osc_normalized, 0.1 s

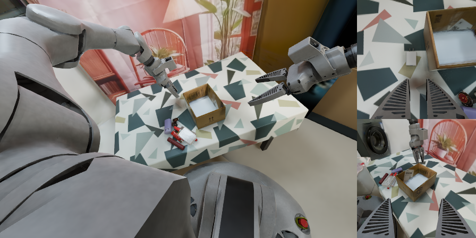R 495 -9 211, 11 76 -64, 99 -14 0, 118. L 583 389 78, 15 -26 -95, -86 -52 0, 42. Base. Head 25 54. Camera 29 48 643, 52 36 -78, 32 -92 -22

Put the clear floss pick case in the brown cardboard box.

[0.000, 0.000, 0.000, 0.000, 0.000, 0.000, -0.97, -0.097, -0.018, -0.021, 0.023, 0.013, -0.108, 0.32, 0.000, 0.000, 0.000, 0.000, 0.000]
